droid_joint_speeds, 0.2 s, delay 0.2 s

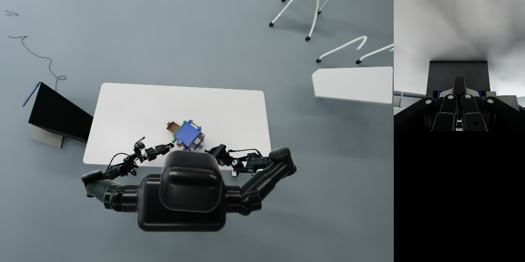R joints 56 -41 -26 108 -113 -8 -23, 276 -113 68, 42 57 -71, -80 60 0, 3. L joints -14 30 -22 -70 86 7 -39, 307 109 83, 48 -83 -29, -40 -50 77, 29. Camera 10 -45 1283, 31 0 -95, 2 -100 1

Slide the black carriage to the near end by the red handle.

[0.00, 0.00, 0.00, 0.00, 0.00, 0.00, 0.00, 0.97, 0.00, 0.00, 0.00, 0.00, 0.01, 0.00, 0.00, 0.68]
